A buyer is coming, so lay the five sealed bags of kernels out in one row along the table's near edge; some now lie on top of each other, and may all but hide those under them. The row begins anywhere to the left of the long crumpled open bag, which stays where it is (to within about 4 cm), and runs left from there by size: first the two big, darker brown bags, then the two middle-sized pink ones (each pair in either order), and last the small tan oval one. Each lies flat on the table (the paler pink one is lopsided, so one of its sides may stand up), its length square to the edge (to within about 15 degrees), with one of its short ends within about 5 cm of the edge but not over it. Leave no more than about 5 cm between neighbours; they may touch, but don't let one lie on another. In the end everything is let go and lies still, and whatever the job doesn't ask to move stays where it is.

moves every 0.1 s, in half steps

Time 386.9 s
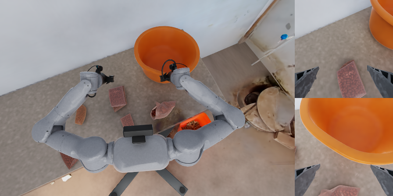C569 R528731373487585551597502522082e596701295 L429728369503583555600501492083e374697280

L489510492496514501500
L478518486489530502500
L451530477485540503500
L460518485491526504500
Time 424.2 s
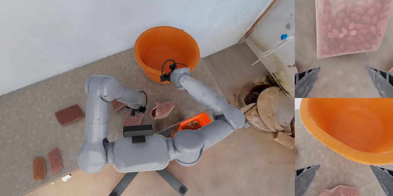C569 R528731373487585551597502522082e596701295 L475791334501600503406500533079e448654318

L529476463504570499500e511474486
L526484458502570498500e504484491
L528488456503568496500
L522494455503570496500
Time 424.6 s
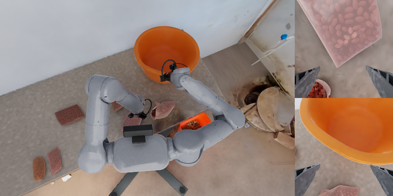C569 R528731373487585551597502522082e596701295 L481788326505600504434500575079e451650316

L521498453502570498500
L519500453502570498500e504500499
L519502453500570498500e495504503
L515508452499566496500
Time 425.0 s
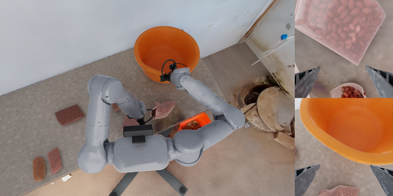C569 R528731373487585551597502522082e596701295 L485788318509600502480500598079e453649315

L511510453498568498500
L501512462498560500500
L498510475500550500500e490514508
L495508485502532500500e473516515
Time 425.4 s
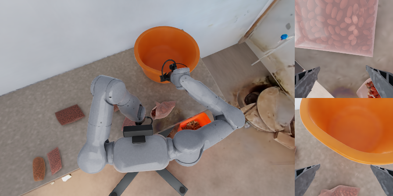C569 R528731373487585551597502522082e596701295 L485790312510600499520499598079e455650315

L501506484498518498500
L498504489498510500500
L497502495e493506505
L498502498e493506505
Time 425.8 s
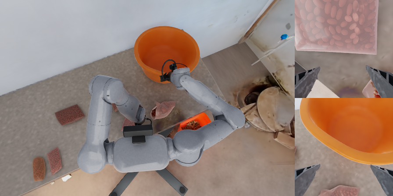C569 R528731373487585551597502522082e596701295 L485790310510599497526500596079e453652316

hold
hold
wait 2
L501522494500508500500
L502542490500516500500
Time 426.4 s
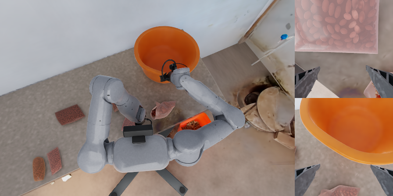C569 R528731373487585551597502522082e596701295 L486793310510599497530500595079e453654317

L494546491500510502500e492550523
L488538498e473546524
L480524509498490498500
L468512519498482500500
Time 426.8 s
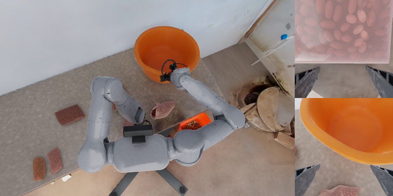C569 R528731373487585551597502522082e596701295 L483799310510599497530500595079e450662321

L462510528500472500500
L462512530500464500500
L460512527500460502500
L461512525500460502500
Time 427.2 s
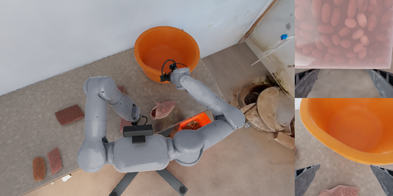C569 R528731373487585551597502522082e596701295 L476801316511599499505500600079e442663322

L459508523500462500500
L456504520500462500500
L454502516500462500500
L453502510500462500500
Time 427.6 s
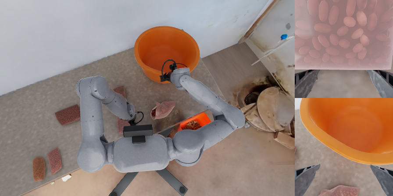C569 R528731373487585551597502522082e596701295 L468802320511599503478499598079e433664322

L452502507498460502500
L453502504498460502500
L453500502500462500500
L450502495500462500500
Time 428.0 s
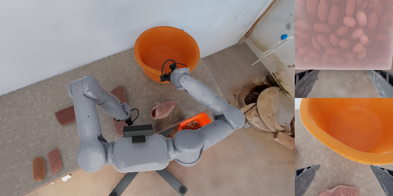C569 R528731373487585551597502522082e596701295 L460802322510599506453500588079e424665321

L439502477498476502500
L430500459498492502500
L421500451
L421500453
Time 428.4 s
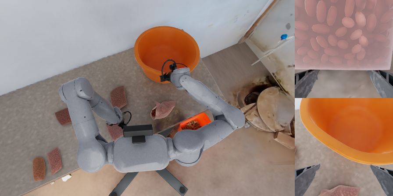C569 R528731373487585551597502522082e596701295 L447802314509599506447500585079e416664318

L421500451
L421498451
L421498451
L423498453
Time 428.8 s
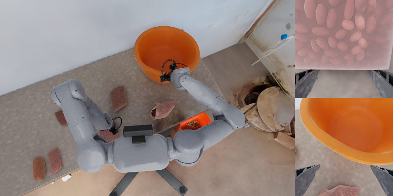C569 R528731373487585551597502522082e596701295 L432802305509599506447500585079e409663315

L423500453e481496491
L421500451e485500491
L420498451
L421498451
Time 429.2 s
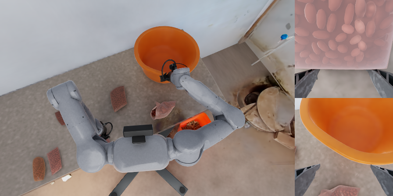C569 R528731373487585551597502522082e596701295 L418802296509599505447500585079e406663313

L438500462
L454500473
L471500482
L478500486
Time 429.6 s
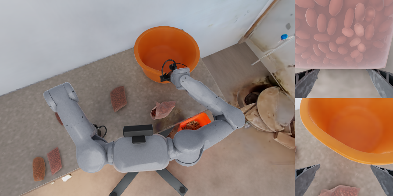C569 R528731373487585551597502522082e596701295 L410802291509599505447500585079e402663311

L487500492
L492500497
hold
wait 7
L493500495
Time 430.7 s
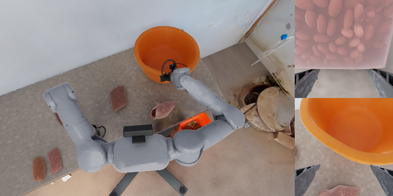C569 R528731373487585551597502522082e596701295 L409802291509599505447500585079e402664311

L486500489500502500500
L462500475500504500500
L443502465500504500500
L430502459500504502500
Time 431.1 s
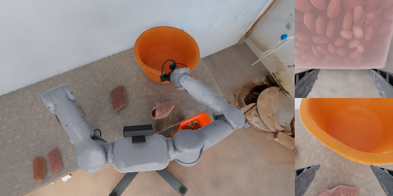C569 R528731373487585551597502522082e596701295 L401802286510599506449500586079e399665310

L432502459
L432500459498502502500
L432500461498502502500
L432500463500502502500
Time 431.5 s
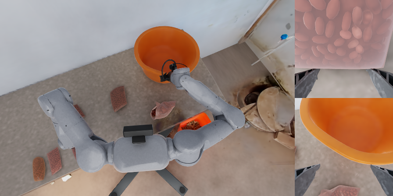C569 R528731373487585551597502522082e596701295 L388802279510599505451500587079e394668307

L430502461
L430502461500502502500e480526488
L430500463e480526486
L445500470
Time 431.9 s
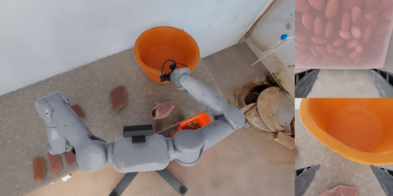C569 R528731373487585551597502522082e596701295 L375802272509599505453500588079e390672304

L456500476
L474502485
L480502488
L493498495
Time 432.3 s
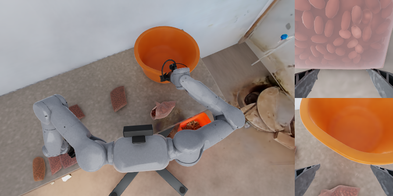C569 R528731373487585551597502522082e596701295 L370802269509599505452500588079e388673302

L500496498
L513476506
L522458514
L516438513
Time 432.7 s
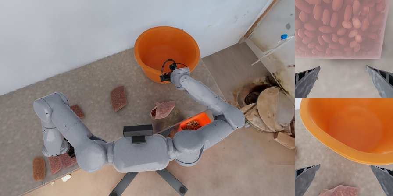C569 R528731373487585551597502522082e596701295 L372796269509599505452500588079e391669304

L508424510
L503418507
L503418509
L501450506
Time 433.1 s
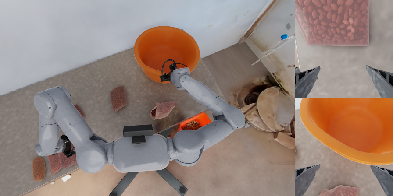C569 R528731373487585551597502522082e596701295 L372782270509599505452500588079e397659306

L499482506
L504498503
L504500503
L504500503
L504498503
hold
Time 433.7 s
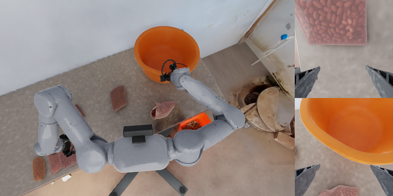C569 R528731373487585551597502522082e596701295 L373780270509600505452500588079e399657306

hold
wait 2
L522502526500502500500
L542504550500504500500
L567504579500508502500
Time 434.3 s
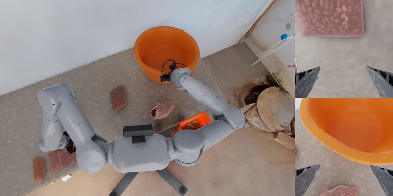C569 R528731373487585551597502522082e596701295 L378781277508600505453500588079e405655309

L582504594498510502500
L593506602498512502500e595466525
L591506602500512502500e591466515
L595504605500512500500
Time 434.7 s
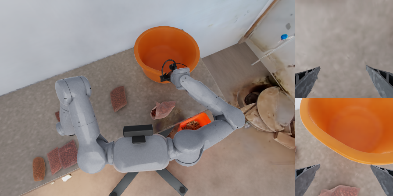C569 R528731373487585551597502522082e596701295 L395782297507600503458500591079e423649314

L591504604500512502500
L590504606502512502500
L590504606500512502500
L590504606500510502500
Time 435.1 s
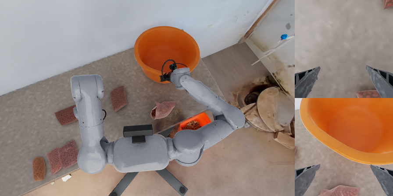C569 R528731373487585551597502522082e596701295 L413783316505600501464501593079e437646314

L592504608502510502500
L592506606502512502500
L592506606502512502500
L592506606500510502500
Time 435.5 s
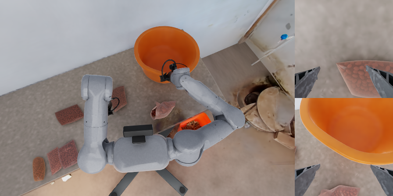C569 R528731373487585551597502522082e596701295 L430784337502600500470500595079e447646314

L591508602500510502500
L593508604502510500500
L593508602500510502500e509538518
L580508588500508502500e498538520
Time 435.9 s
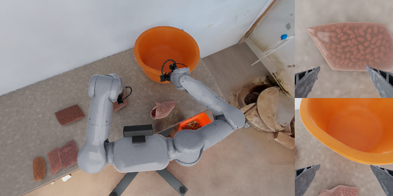C569 R528731373487585551597502522082e596701295 L447785357500600500476500597079e452652317

L572506576500506498500
L544508547
L531510532
L512508510e486512508
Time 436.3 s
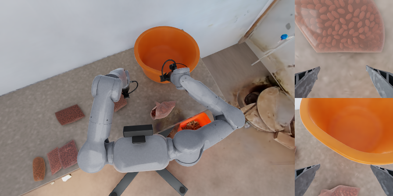C569 R528731373487585551597502522082e596701295 L455786367500600500478500598079e452658319

L506504503e483504505
hold
hold
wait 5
L502526498
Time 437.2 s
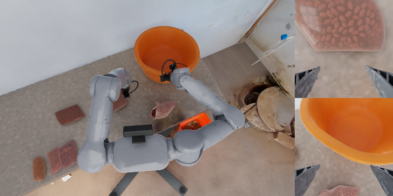C569 R528731373487585551597502522082e596701295 L456787367500600500478500598079e451660320

L502552498500502500500
L501568494
L499570496
L495550495e479540513
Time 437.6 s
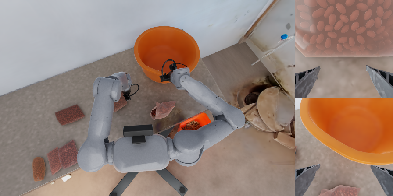C569 R528731373487585551597502522082e596701295 L456799367500600500479500598079e450668322

L491532494e474524508
L478514500500492498500
L464506497500486500500
L449502499500474500500
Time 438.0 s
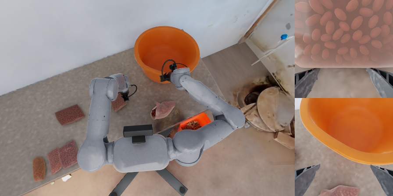C569 R528731373487585551597502522082e596701295 L451802366501600500472500596079e444671323

L441500501500464502500
L437500501500460502500
L440500497500462500500
L439500491500460500500
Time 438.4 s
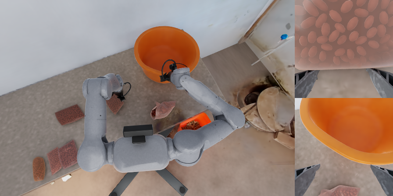C569 R528731373487585551597502522082e596701295 L440802366500600500447500585079e437670324

L437498489500460500500
L442498485500462500500
L442498481498460502500
L443498475498460500500
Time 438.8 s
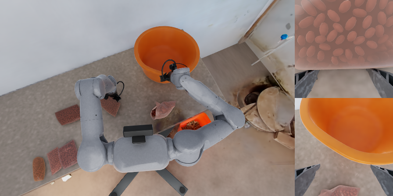C569 R528731373487585551597502522082e596701295 L429802364500600500426500567079e429669323

L446498474500462500500
L447498468500462500500
L450498464500460500500
L452498463498460500500
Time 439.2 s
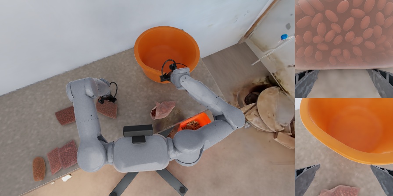C569 R528731373487585551597502522082e596701295 L419802358500600501410500544079e421667321

L455498459498462500500
L459498456500462502500
L462500450500460500500
L473500434498476500500
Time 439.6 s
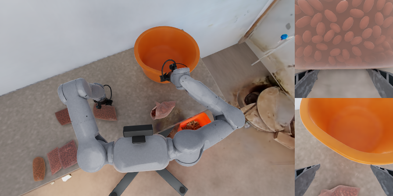C569 R528731373487585551597502522082e596701295 L411802349500600501402500519079e415664318

L478498419498492500500
L482498409
L482498409
L484498410e490482488
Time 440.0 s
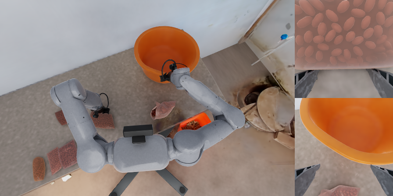C569 R528731373487585551597502522082e596701295 L408802332500600501402500517079e410661315

L484498410e492484490
L487498414498508502500
L492498419498516500500
L500498431500526500500
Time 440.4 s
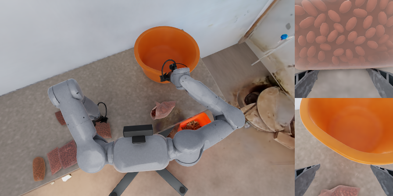C569 R528731373487585551597502522082e596701295 L406802317500600501404500526079e410659314

L503498438500534502500
L505498442498538502500
L501500439496538501500
L493500440498536502500
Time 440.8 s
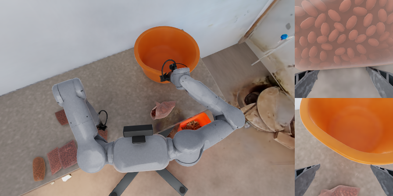C569 R528731373487585551597502522082e596701295 L407802306500600501414500551079e413660316

L491500439498536500500
L487500439498538502500e535524521
L482500440498538502500e540530524
L478500441496538501500
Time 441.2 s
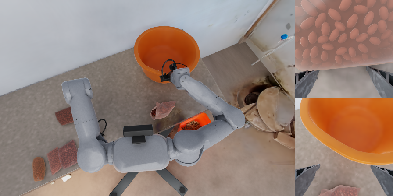C569 R528731373487585551597502522082e596701295 L405802296501600501432500573079e419664319

L474498442497536504500
L474498451498532502500
L476500455496528501500
L479500470498520502500
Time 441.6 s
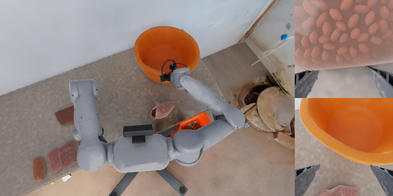C569 R528731373487585551597502522082e596701295 L401802288501600500450500587079e422670322

L486498479500514502500
L494496489500508502500
L499494494
L509476504
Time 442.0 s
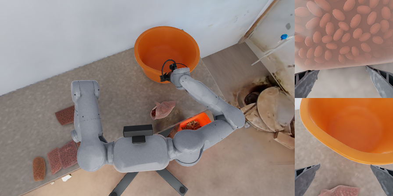C569 R528731373487585551597502522082e596701295 L401801285500600500454500589079e424671322

L516458511
L512426512
L506402509
L501434508
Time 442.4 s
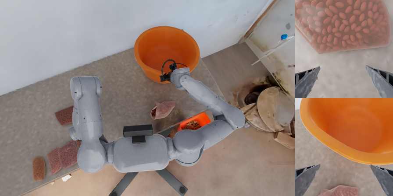C569 R528731373487585551597502522082e596701295 L403787286500600499454501589079e429658320

L497476508
L500496502
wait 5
L485490505500482498500
L472480511498466498500
